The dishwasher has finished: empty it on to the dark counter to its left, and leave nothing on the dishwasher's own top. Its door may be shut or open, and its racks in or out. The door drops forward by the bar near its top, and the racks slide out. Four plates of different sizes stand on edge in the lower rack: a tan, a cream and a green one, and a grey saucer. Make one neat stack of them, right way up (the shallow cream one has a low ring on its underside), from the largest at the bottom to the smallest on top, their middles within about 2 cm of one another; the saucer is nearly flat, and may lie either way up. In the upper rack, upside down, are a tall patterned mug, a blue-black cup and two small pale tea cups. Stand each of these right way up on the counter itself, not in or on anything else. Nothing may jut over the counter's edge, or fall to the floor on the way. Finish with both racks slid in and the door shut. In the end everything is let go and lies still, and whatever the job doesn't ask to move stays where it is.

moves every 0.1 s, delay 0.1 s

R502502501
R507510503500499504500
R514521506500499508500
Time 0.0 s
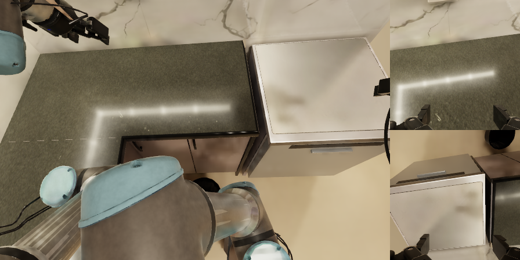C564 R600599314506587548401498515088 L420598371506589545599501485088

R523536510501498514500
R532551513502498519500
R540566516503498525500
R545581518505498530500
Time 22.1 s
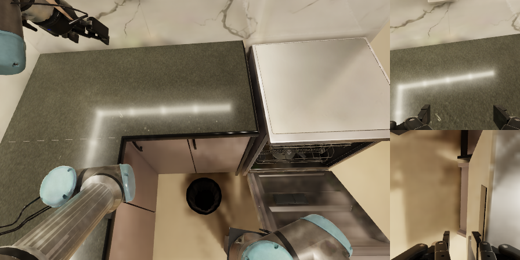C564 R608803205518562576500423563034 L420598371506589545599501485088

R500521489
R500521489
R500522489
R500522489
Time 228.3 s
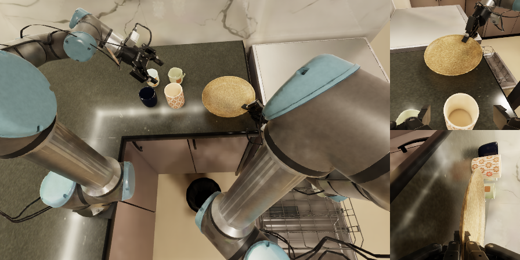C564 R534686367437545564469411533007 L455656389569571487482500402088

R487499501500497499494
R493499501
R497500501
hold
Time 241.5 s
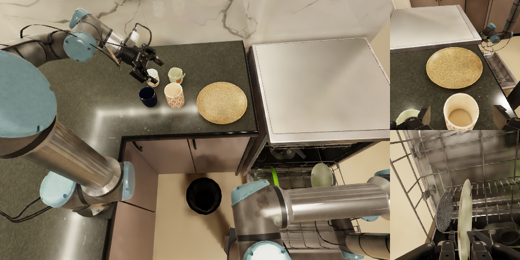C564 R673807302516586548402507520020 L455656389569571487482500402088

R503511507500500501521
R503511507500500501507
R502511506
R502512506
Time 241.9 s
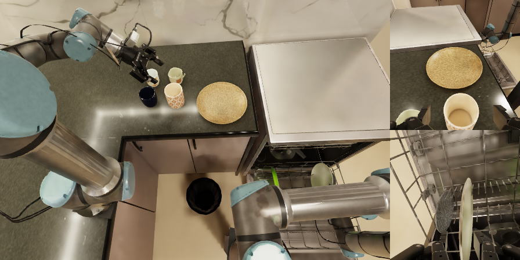C564 R674810304516587548402507520041 L455656389569571487482500402088

R502512506
R502511506
R502510506
R501509505
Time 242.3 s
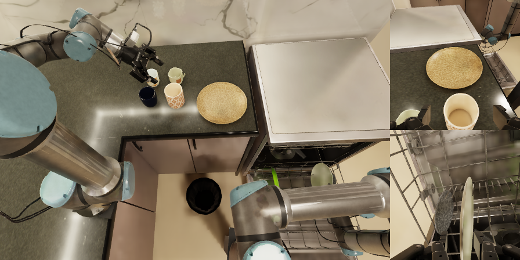C564 R674812306516587548402506520041 L455656389569571487482500402088

R501509505
R501508504
R501508503
R500507503
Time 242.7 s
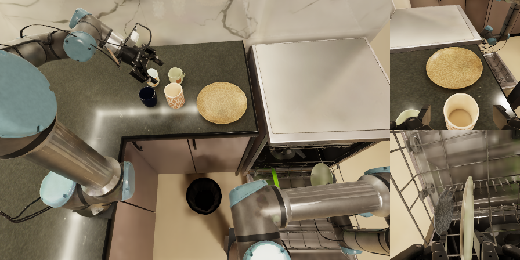C564 R675814307516587548402506520041 L455656389569571487482500402088

R500506503
R500505503
R500505502
R500505502
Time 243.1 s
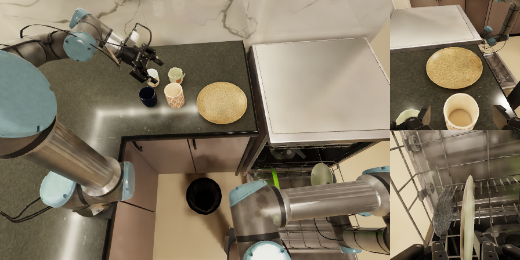C564 R675815307516587548402506520041 L455656389569571487482500402088

R500505502
R500504502
R500504502
R500504502
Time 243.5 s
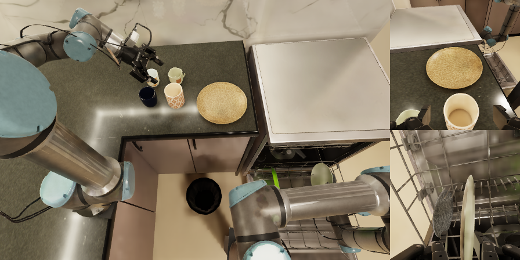C564 R675816308516587548402506520041 L455656389569571487482500402088

R500504502
R501504502
R501505502
R500504501
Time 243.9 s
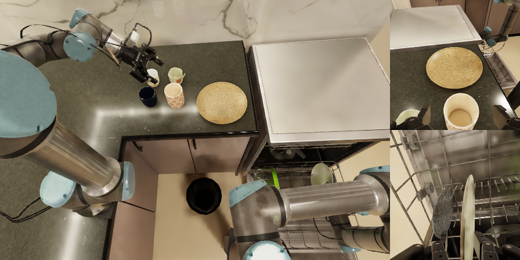C564 R675817309516587548402506520041 L455656389569571487482500402088

R500504501
R500503500
hold
hold
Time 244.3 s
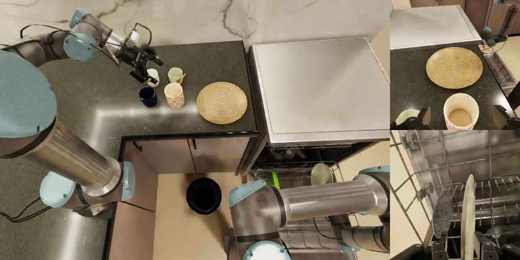C564 R675818309516587548402506520041 L455656389569571487482500402088

R499501500500500501460
R499500500500500501460
R500500500500500501460
hold
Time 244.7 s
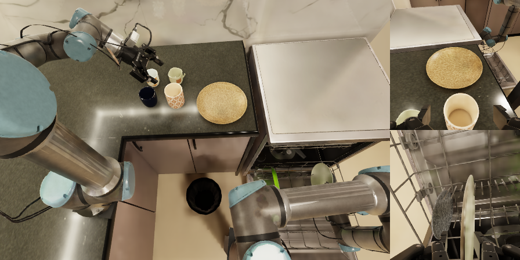C564 R675818309515587548402506520027 L455656389569571487482500402088

R501499500500499500474
R501499500500499500488
R502499500500500499494
R502499500500500499494
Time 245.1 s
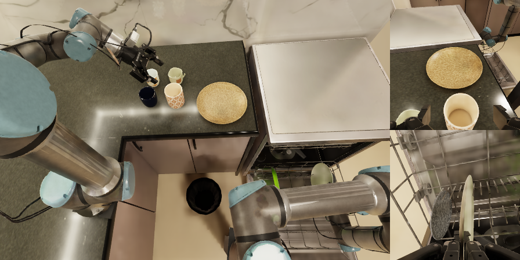C564 R675818309514587548402505520007 L455656389569571487482500402088

R502499500500500499494
R502499500
R502499500
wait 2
R502494500
R503489500
R503484500
R505479500
R505476500
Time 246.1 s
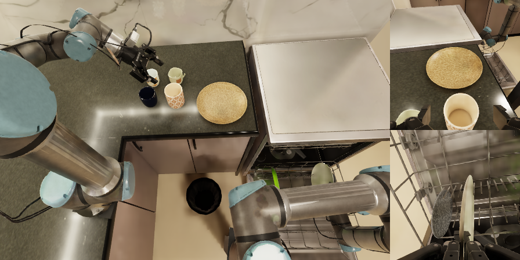C564 R675817309515587548402506520007 L455656389569571487482500402088

R505475500
R505476500
R505476499
R504476499
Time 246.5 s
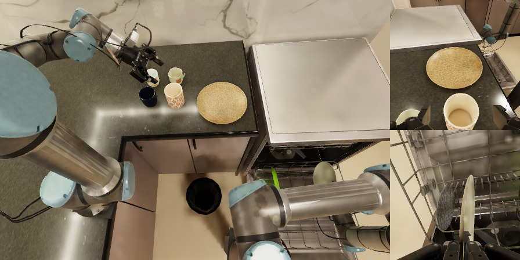C564 R676811309515587548402506520007 L455656389569571487482500402088

R504476499
R504475499
R504475500
R504475500
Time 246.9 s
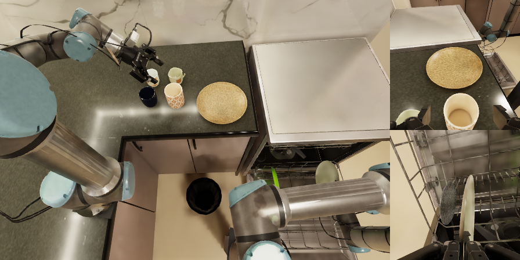C564 R678805309515587548402506520007 L455656389569571487482500402088

R503479500
R502485500
R501491500
R501495499
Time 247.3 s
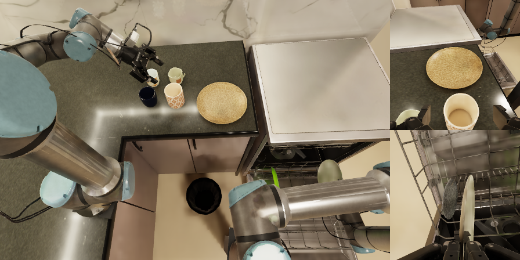C564 R678801309515587548402506520007 L455656389569571487482500402088

R501497499
hold
hold
hold
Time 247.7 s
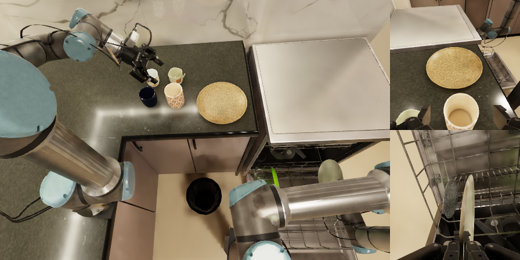C564 R678799309515587548402506520007 L455656389569571487482500402088

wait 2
R500495498501502503494
R501477492505508509494
R501450482512517518494
R500416471519527528494
R497382460527538538494
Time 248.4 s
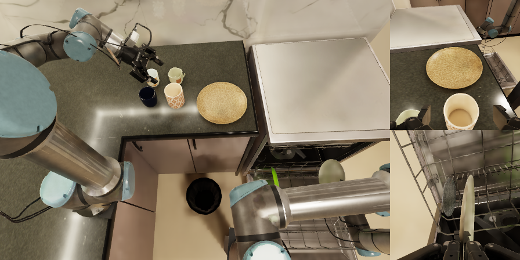C564 R679792306511585552404495528007 L455656389569571487482500402088

R497399466523532532494
R492376460528538539494
R487357455532544544494
R488382463527536536494
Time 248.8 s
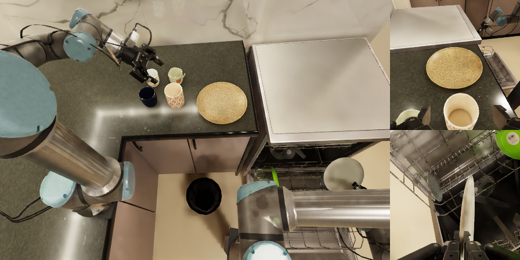C564 R678768298506575566420464548007 L455656389569571487482500402088

R484364459532541541494
R487400470524530530494
R483384465528534535494
R481376462532537538494
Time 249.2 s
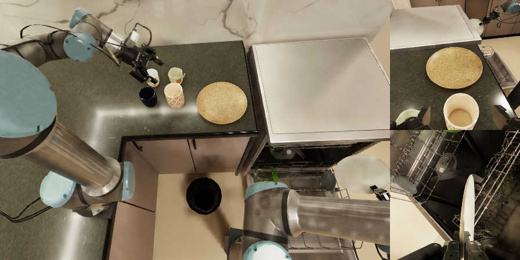C564 R674737289508559581454431555007 L455656389569571487482500402088

R484400469526530531494
R484399469528531532494
R485412472526527528494
R487428477522522523494
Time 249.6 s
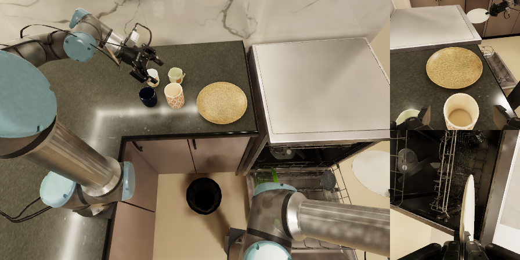C564 R670711281518541589489411544007 L455656389569571487482500402088

R491450483515516516494
R494470490509510510494
R497485495505505505494
R499493498503502503494
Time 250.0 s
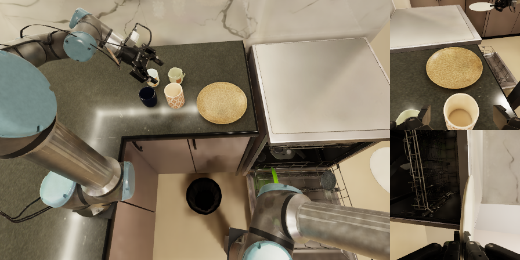C564 R668697276526531591509405530007 L455656389569571487482500402088

R499497499
hold
hold
hold
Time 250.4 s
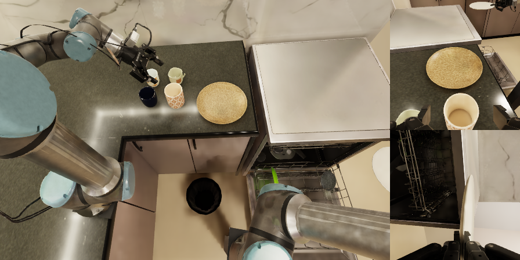C564 R667696276526530592511405528007 L455656389569571487482500402088

R499500505
R492499521499496499494
R481497544498492500494
R464495573498486500494
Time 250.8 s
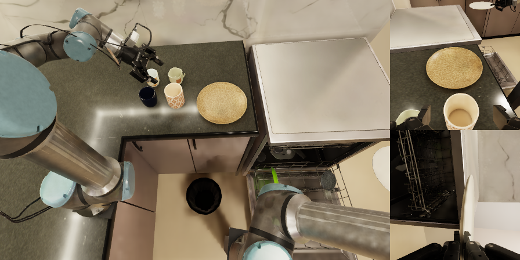C564 R667696277526530592511405528007 L455656389569571487482500402088

R446492599498480500494
R425489622497474500494
R435491600498479500494
R417490610497475500494
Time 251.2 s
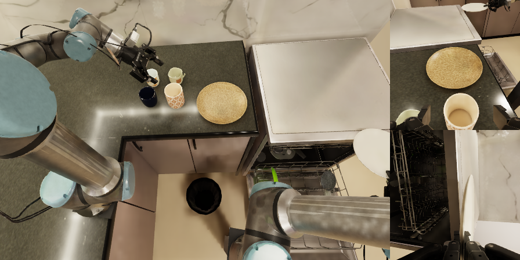C564 R657694299512531594506405531007 L455656389569571487482500402088

R436493579498482500494
R413491593498477500494
R387489604497473499494
R403491585498477499494
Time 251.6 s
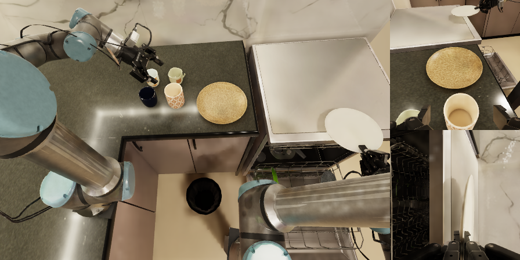C564 R639691322495533594500406533007 L455656389569571487482500402088

R378489592498473499494
R407492565498480499494
R381490570498476499494
R408492550498482499494
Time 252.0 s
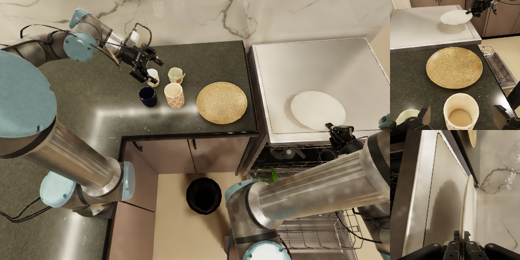C564 R614689344476534591493406534007 L455656389569571487482500402088

R381490555498477499494
R359488553498474498494
R383491541499478499494
R367489537499476498494
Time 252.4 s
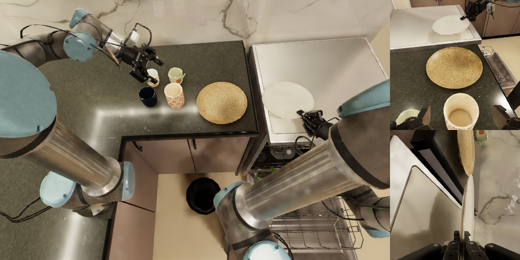C564 R587686358460536584486407533007 L455656389569571487482500402088

R363489528499476498494
R391492519499481499494
R388491513499481499494
R395492506499482499494
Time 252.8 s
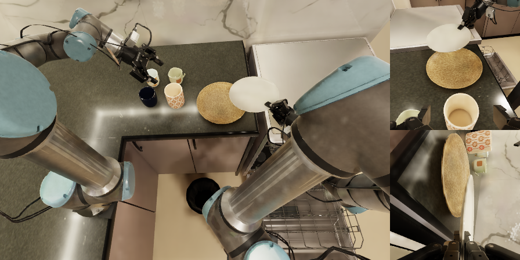C564 R554683367444537574478407530007 L455656389569571487482500402088

R403493502499483499494
R422494500500486499494
R447497499500491499494
R468498498500495499494
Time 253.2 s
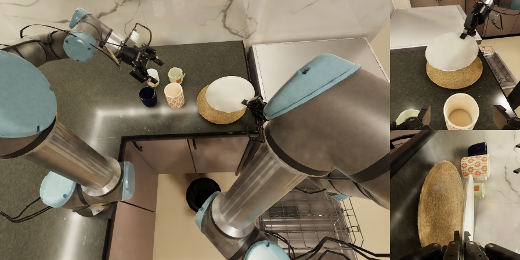C564 R535682369436538566474407527007 L455656389569571487482500402088

R483500499
R491500499
R496501499
R497501499
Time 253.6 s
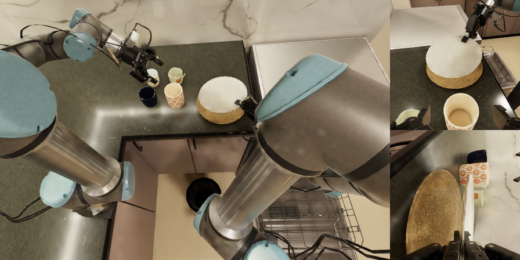C564 R529681369434538565473407527007 L455656389569571487482500402088

hold
hold
hold
hold
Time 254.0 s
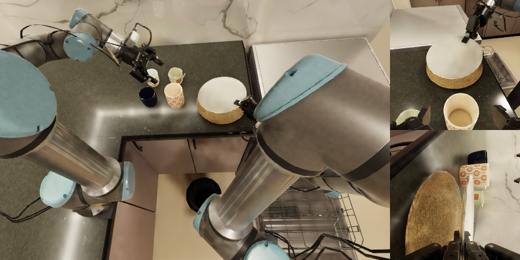C564 R528681368434538564472408527007 L455656389569571487482500402088

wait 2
R501504501
R501508501
R501511501501499501494
R501510501
R501510501
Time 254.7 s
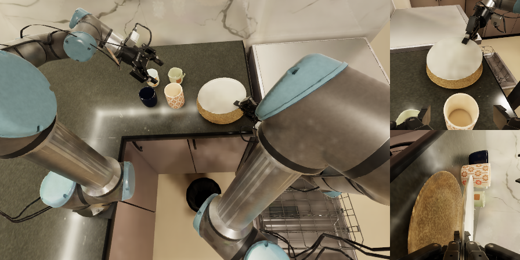C564 R528683368433538564473408526007 L455656389569571487482500402088

R501510501
R501510501
R501509501
R501509501
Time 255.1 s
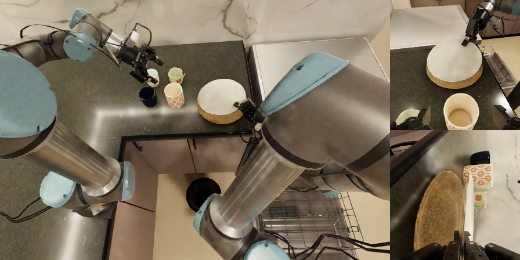C564 R528685368433537564473407526007 L455656389569571487482500402088

R501508501
R501508500
R501507500
R501506500
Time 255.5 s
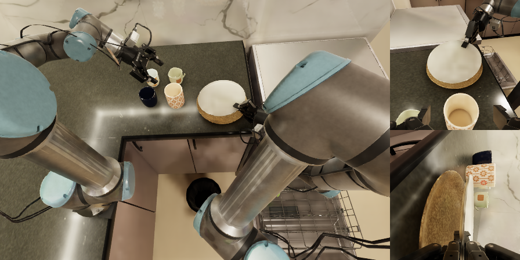C564 R528687369433537564473407526007 L455656389569571487482500402088

R501506501
R501505501
R501505501
R501504501
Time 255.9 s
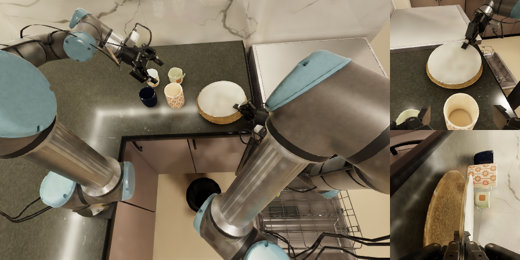C564 R528689369433537564473407526007 L455656389569571487482500402088

R501504501
R501504500
R501504500501500500494
R501504500
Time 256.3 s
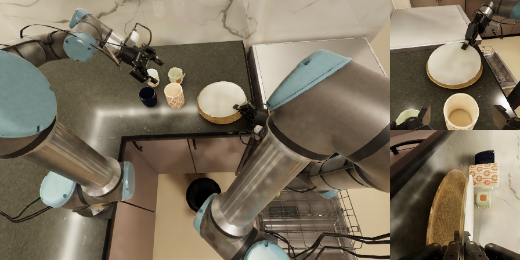C564 R528690369433537564473407526007 L455656389569571487482500402088

R501504501
R501504501
R501504500
R501503500
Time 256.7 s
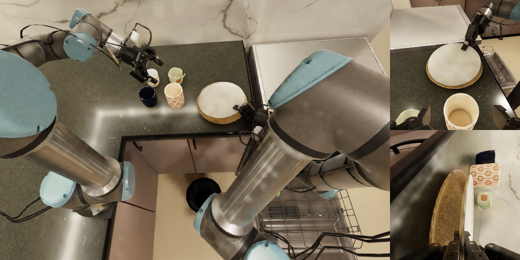C564 R528691369433537564473407525007 L455656389569571487482500402088

R501502501
R501502501
hold
hold
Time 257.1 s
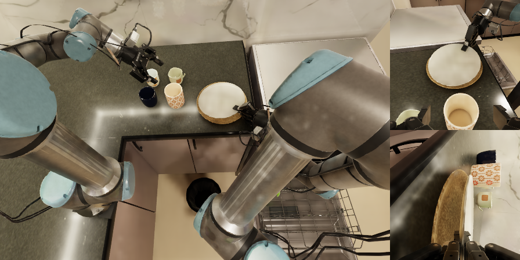C564 R529692369433537564473407525007 L455656389569571487482500402088

R500500500500500500519
R500500500500500500519
R500499500500500500519
R500499500500500500519
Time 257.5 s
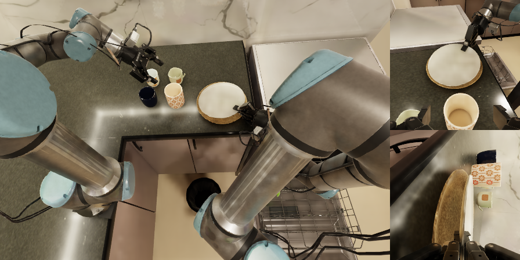C564 R529692369433537564473407525017 L455656389569571487482500402088

R500500500500500500508
hold
hold
hold
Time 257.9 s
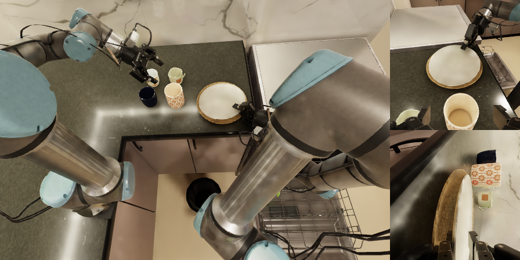C564 R529692369433537564473407525026 L455656389569571487482500402088

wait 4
R500500500499500498500
R500500500497500497500
R500501500493500492500
R499501500489500488500
R499501500485500484500
R499502500483500481500
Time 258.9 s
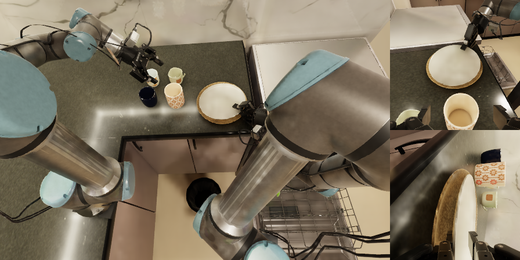C564 R529692369436546561466411531026 L455656389569571487482500402088

R499502500481500479500
R500502500480500478500
R504500496481500479500
R508499493483500480500
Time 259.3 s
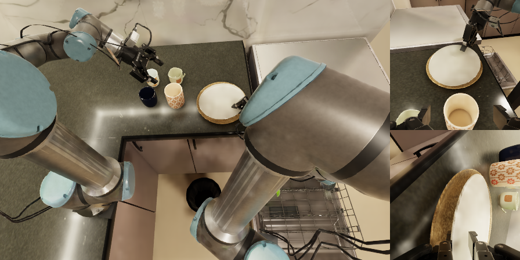C564 R529693369445565552452424545026 L455656389569571487482500402088

R509498492487500485500
R510497491491500490500
R510497490495500494500
R510497491497500497500
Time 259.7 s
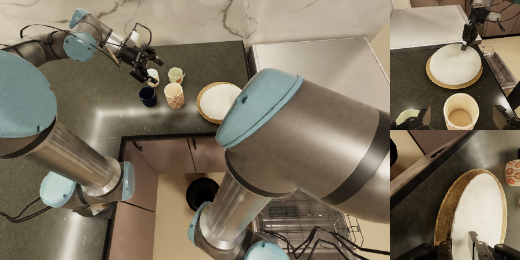C564 R531692367454577545444436553026 L455656389569571487482500402088

R509499491
R509502491
R508504491
R507505492
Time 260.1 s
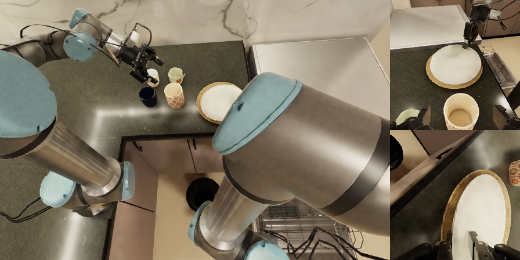C564 R533692365455578544443437553026 L455656389569571487482500402088

R506504493
R507498493
R507492493
R508486492
